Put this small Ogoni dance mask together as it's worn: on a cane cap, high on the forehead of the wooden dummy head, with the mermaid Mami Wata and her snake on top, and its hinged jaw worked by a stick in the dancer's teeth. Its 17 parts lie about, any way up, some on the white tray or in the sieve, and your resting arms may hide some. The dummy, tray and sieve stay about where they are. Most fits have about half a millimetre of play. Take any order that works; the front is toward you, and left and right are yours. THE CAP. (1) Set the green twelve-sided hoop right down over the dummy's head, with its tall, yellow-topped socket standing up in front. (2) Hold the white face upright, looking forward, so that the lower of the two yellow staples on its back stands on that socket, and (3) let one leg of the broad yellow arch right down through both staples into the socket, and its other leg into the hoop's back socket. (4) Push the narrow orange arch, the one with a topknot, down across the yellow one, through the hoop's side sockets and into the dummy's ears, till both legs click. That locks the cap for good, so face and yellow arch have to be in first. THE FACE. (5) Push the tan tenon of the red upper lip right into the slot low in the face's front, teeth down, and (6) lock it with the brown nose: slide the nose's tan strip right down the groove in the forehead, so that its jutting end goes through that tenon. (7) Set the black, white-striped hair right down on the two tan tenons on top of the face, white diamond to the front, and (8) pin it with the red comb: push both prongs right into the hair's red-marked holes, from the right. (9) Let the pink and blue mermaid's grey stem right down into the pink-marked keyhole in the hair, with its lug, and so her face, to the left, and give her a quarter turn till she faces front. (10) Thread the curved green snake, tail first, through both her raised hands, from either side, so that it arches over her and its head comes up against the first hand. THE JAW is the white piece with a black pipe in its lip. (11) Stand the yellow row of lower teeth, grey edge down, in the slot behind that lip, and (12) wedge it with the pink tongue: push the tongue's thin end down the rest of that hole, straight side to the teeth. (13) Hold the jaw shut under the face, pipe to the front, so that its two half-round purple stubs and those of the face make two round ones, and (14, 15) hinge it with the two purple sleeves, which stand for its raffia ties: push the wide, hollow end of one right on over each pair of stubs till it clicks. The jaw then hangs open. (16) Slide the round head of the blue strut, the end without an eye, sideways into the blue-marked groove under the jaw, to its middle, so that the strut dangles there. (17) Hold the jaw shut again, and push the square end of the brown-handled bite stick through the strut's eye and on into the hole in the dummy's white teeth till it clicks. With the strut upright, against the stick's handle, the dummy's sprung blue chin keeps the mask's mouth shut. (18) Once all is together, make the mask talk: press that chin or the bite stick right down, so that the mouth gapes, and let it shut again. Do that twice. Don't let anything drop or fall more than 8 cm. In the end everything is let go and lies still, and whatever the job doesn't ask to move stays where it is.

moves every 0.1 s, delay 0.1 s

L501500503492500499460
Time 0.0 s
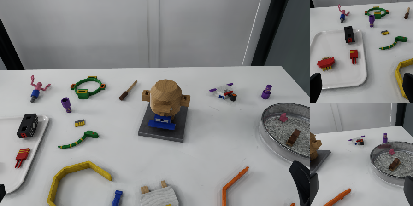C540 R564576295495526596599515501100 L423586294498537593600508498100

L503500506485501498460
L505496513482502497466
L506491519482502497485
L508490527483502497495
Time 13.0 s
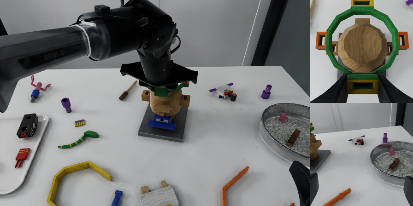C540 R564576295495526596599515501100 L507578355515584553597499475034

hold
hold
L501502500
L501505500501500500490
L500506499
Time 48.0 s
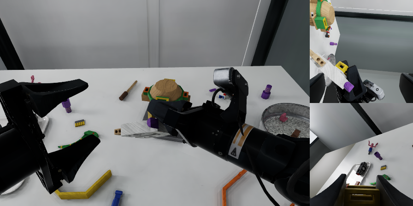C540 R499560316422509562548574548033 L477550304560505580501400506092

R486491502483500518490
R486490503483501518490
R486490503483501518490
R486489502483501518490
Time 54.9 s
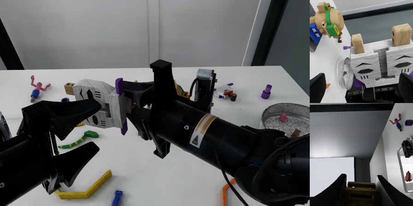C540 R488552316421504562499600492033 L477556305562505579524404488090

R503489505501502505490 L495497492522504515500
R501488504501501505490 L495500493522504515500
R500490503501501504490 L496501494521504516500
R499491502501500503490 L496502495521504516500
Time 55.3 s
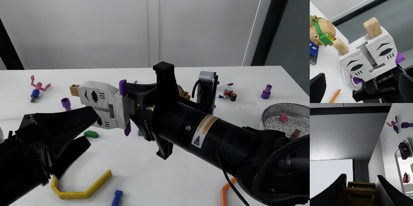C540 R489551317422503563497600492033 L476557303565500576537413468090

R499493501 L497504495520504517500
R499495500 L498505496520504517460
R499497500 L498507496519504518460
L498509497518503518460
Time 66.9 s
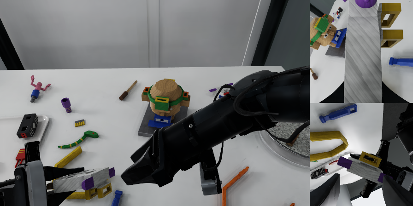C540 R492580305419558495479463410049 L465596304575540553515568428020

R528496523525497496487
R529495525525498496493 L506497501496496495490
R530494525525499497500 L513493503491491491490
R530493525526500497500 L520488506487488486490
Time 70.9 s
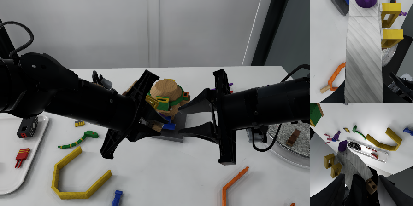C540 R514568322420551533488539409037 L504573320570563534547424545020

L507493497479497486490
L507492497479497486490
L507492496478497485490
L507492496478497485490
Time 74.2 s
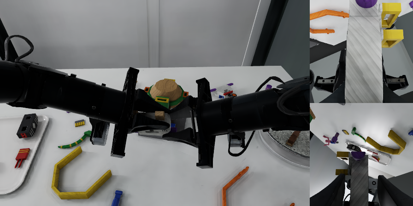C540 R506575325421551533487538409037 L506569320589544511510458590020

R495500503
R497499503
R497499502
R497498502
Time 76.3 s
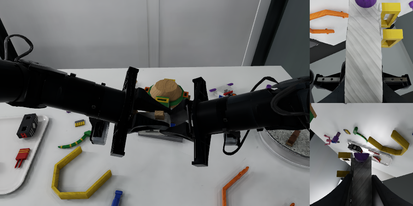C540 R505575326420550534486539409020 L506569321589544511510458590029

L487487495
R500498501 L480479491504501502500
R500498501 L476476486507503505500
R500498501 L471482479510505511500
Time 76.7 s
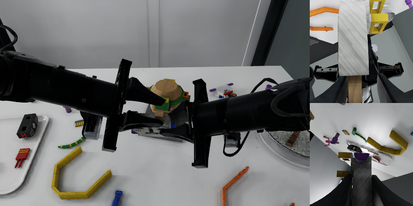C540 R505575326421551534486538409020 L502562319589544513511454588035

R500498501 L468489475512506515500
R500498501 L464501475511506519500
R500498501 L461512477508505521500
R500498501 L471515484504503516500
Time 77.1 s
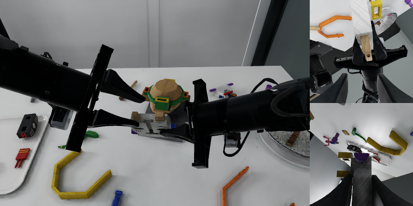C540 R505575326421551533486539409020 L491558311581557513526445580036

L472521488502502516487
R499498500 L469526490502502517487
R499498500 L472525492501502516493
L470528494501502516500
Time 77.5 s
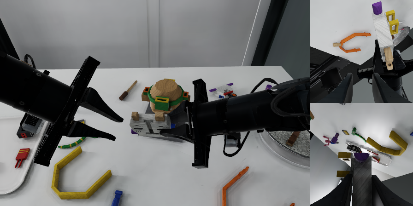C540 R505575326421551533486539409020 L483564308570570513538448577023

L468530496501502517500
L469529496501502516500
L468531498501503517500
L467533500501504517500
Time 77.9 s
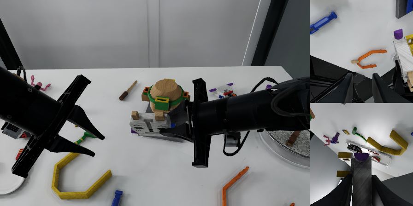C540 R505575326420550534486539409020 L474573307558581512548455575023

L468531501501504516500
L467534504501506516500
L467536506501507517500
L470533506501507516500
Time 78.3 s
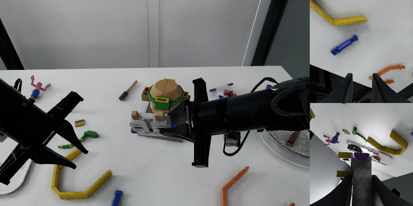C540 R505575326420550534486539409020 L466581307546588509558462572023

L469533508502509516500
L467534510502511516500
L473528509502510513500
L473527510502512514500
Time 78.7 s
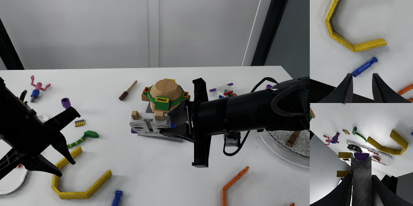C540 R505575326420550534486539409020 L456591309530595505572473564023

L474526510503514514500
L478521509502512511500
L481518510503512510500
L483516510503512509500
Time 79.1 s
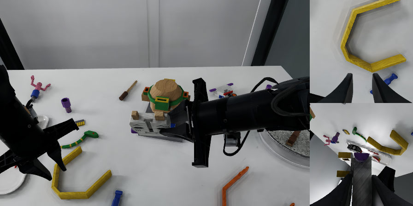C540 R505575326420550534486539409020 L451597310520598503582481555023

L484515511504513509500
L489510509503510507500
L491508508503510506500
L492508508503510506500
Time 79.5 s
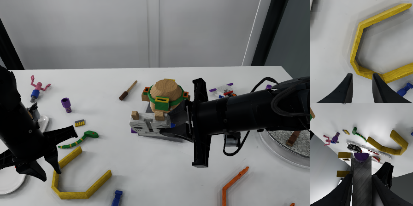C540 R505575326420550534486539409020 L447601312513599502588487545023

L492508508504511506500
L492508509504511506500
L493508509504514508500
L493508509504517509500
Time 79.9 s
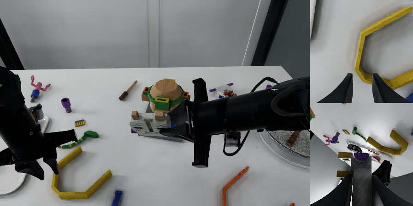C540 R505575326420550534486539409020 L445603313508600503593491535023

L494506509504516508500
L496504507503510505500
L498503506502505502500
L499502505502503501500
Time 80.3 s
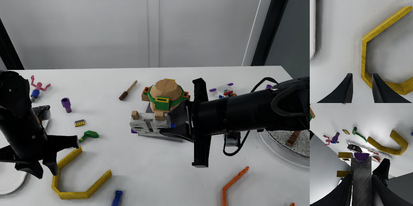C540 R505575326420550534486539409020 L443605314502600505598497522023

L500502504502502501500
L500501504
L500502504
L499501503
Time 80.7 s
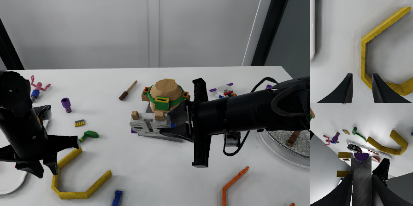C540 R505575326420550534486539409020 L443605314501600506598497521023

L499501502
hold
hold
hold
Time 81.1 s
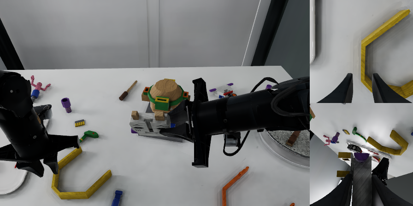C540 R505575326420550534486539409020 L443605315501600506598498520023

hold
L500509501
L501517501500501500500
L500518501
L500518498
L500515497
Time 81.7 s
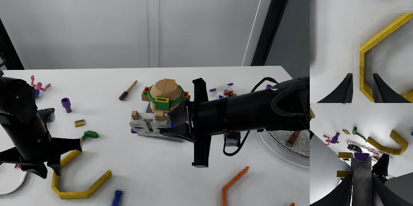C540 R505575326420550534486539409020 L443609316501600507598497520023

L500514497
L500512497
L499511497
L499510496
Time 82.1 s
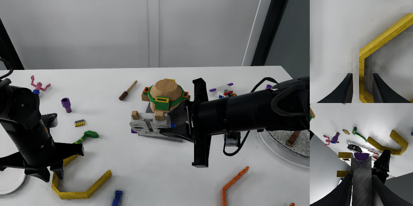C540 R505575326420550534486539409020 L443613316501600507598497520023

L499509496
L500509496
L500506496
L500504496
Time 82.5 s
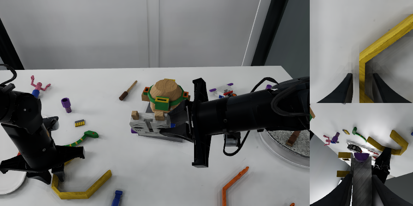C540 R505575326420550534486539409020 L443616316501600508598497519023

L499503496
L499503496
L499502496
L499501497
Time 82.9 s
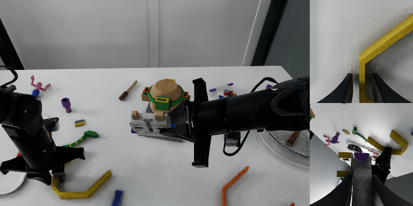C540 R505575326420550534486539409020 L443616316501600507598498519023

L500501498
hold
L500500499500500500483
L500500500500500500483
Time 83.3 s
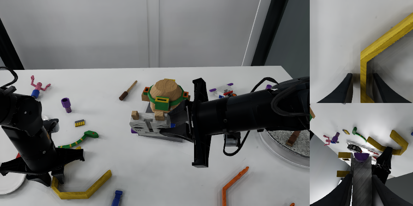C540 R505575326420550534486539409020 L443616315501600507598498519018

L500500500500500500495
hold
hold
hold
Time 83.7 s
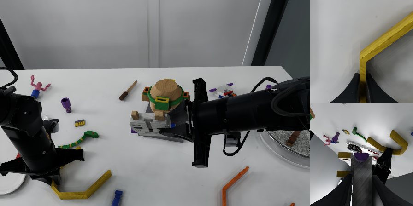C540 R505575326420550534486539409020 L443616315501600507598498519006

L500500500501500500494
L500500500500500500494
L500500500500500500495
hold
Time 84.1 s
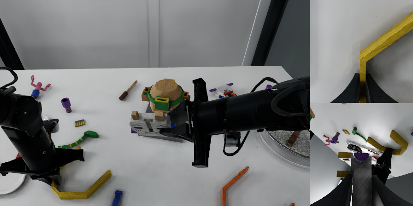C540 R505575326420550534486539409020 L443616315501600507598498519006

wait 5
L500492500501498500495
L500484500501496500495
L501481498501489499495
L501481497500483498495
L503485496500479498495
L504488494499477498495
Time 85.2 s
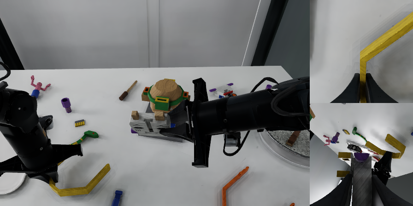C540 R505575326420550534486539409020 L443612315500600508595497532006

L505492493499476499495
L506496491499476499495
L505501491499477500495
L504506492499478501495
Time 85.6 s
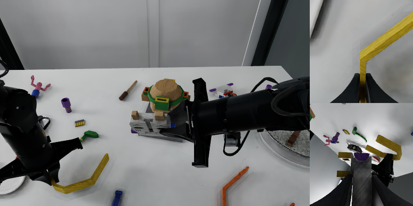C540 R505575326420550534486539409020 L444611313499600507585497553006

L502508496500485501495
L501508499500492500495
L500509501
L500509502
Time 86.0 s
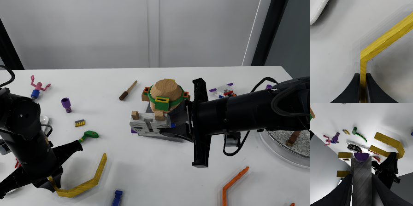C540 R505575326420550534486539409020 L445613311497600506576498565006

L500509502
L500508501
L500505501
L500503501
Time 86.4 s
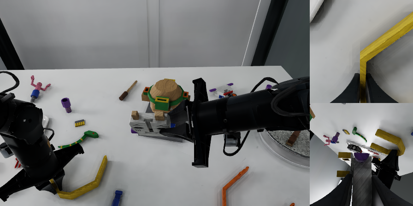C540 R505575326420550534486539409020 L445616311497600506576498566006

hold
hold
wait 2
L499500500500500500517
L499500500500500500517
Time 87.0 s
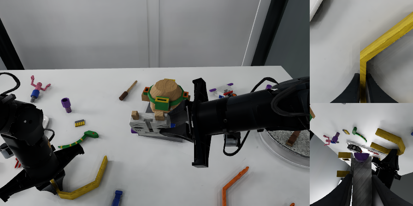C540 R505575326420550534486539409020 L445616311497600506576498566008

L500500500500500500512
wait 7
L500490500
L500480500
L500475500503504501500
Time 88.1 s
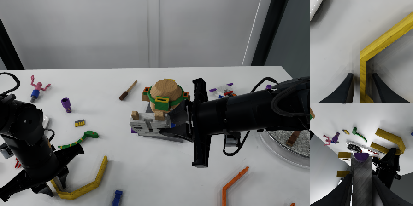C540 R505575326420550534486539409020 L445615311498600506576498565021

L500474501506507502500
L500480502510512502500
L500485502513517503500
L500490500515519504500
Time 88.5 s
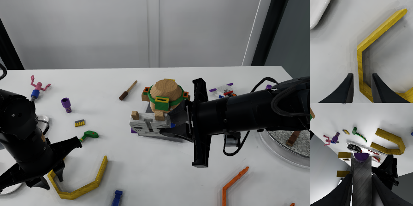C540 R505575326420550534486539409020 L445609311497599513580494559021

L501492501516521503500
L502492503517521503500
L502492503517521502500
L503492503517521502500
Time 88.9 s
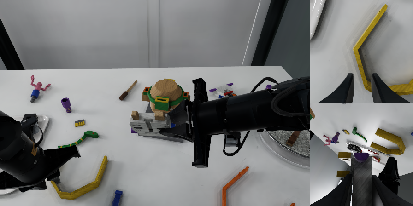C540 R505575326420550534486539409020 L445607310499595532592489536021

L504493503516522502500
L505493502516522502500
L506493502516522502500
L506493501516522502500
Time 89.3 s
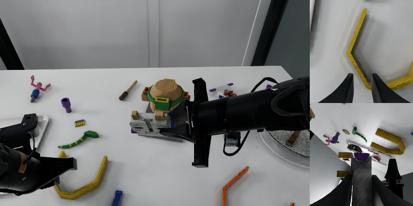C540 R505575326420550534486539409020 L446606309505589544598487515021

L507494501516522502500
L508494500516522502500
L508494500515522501500
L508493499514522501500
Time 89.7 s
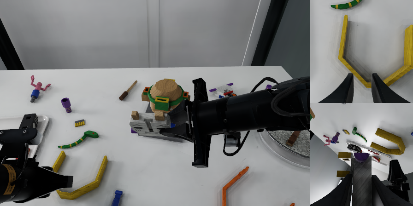C540 R505575326420550534486539409020 L447605308517581557598490485021

L508493498514521501500
L509494498514521501500
L509494497513521501500
L509494497513521502500
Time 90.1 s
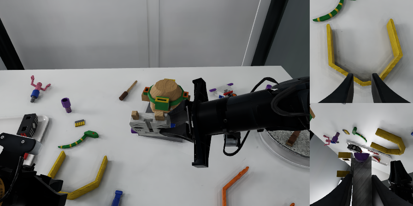C540 R505575326420550534486539409020 L449605306530573561592494462021

L510494496512521502500
L510495496511522503500
L511496496509522502500
L511499497507523502500
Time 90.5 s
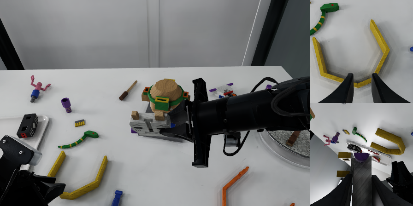C540 R505575326420550534486539409020 L451604305541568561583500444021

L511502496504523503500
L510505498502521502500
L509504501501519501500
L507502504501516500500
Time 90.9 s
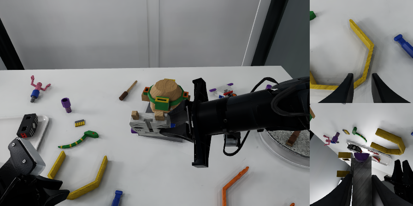C540 R505575326420550534486539409020 L454606302553567552567503426021

L506502505500516499500
L505503505499517498500
L505503505499515497500
L503501504500510498500
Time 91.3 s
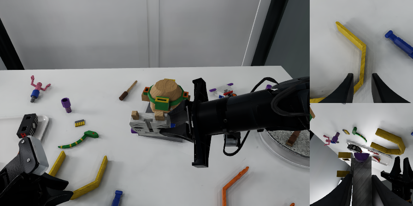C540 R505575326420550534486539409020 L455608303563567538552500414021

L502499503501505499500
L501497504
L500497504
L500497504
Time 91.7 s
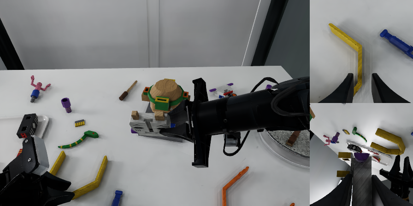C540 R505575326420550534486539409020 L456608303565567536548500412021

L500497504
L500498503
L500499502
hold
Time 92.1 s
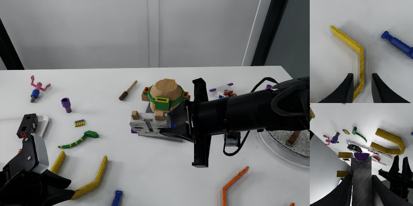C540 R505575326420550534486539409020 L456607304566566536548500412021

hold
L506506504
L511510507
L511511508
L508510509501499501500
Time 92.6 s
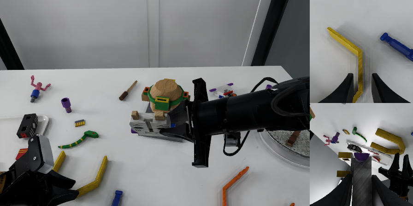C540 R505575326420550534486539409020 L458609304567566535547499412021

L506510508
L506509506
L505509505
L504508505
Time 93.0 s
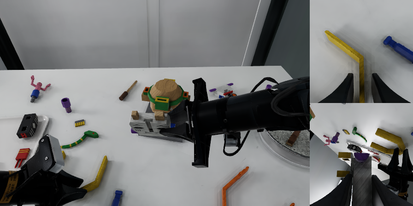C540 R505575326420550534486539409020 L461612307567565535547500412021

L503507504
L503507504
L503507503
L501505502
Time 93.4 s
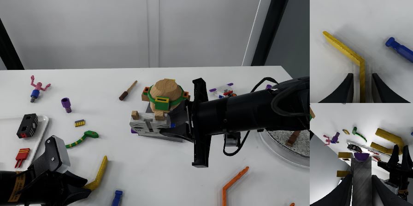C540 R505575326420550534486539409020 L463614308567566536547500412021

L500503502
hold
hold
hold
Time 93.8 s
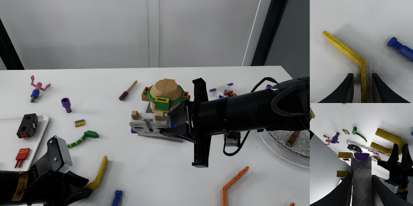C540 R505575326420550534486539409020 L463615308566566536547500412021

hold
hold
hold
L499501499500500500485
L500500499501500500485
